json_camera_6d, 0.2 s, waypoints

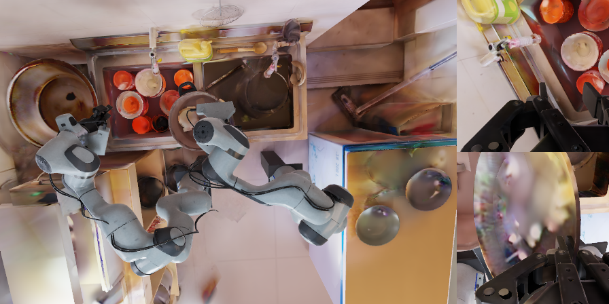R 9 -94 1122, 24 -10 96, 97 -2 -25, 6. L -496 -167 1105, 27 -60 75, -43 63 65, 43. Camera 1525, 0 18 -98
{"right": {"position": [0.009, -0.094, 1.122], "rotation": [-0.048, -0.995, -0.093, 0.968, -0.024, -0.248], "gripper": 0.006}, "left": {"position": [-0.496, -0.167, 1.105], "rotation": [0.863, 0.497, 0.090, -0.429, 0.626, 0.651], "gripper": 0.043}}

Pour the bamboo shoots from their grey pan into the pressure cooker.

{"right": {"position": [0.014, -0.097, 1.121], "rotation": [-0.043, -0.994, -0.105, 0.960, -0.012, -0.280], "gripper": 0.000}, "left": {"position": [-0.495, -0.167, 1.105], "rotation": [0.864, 0.496, 0.090, -0.428, 0.627, 0.651], "gripper": 0.044}}
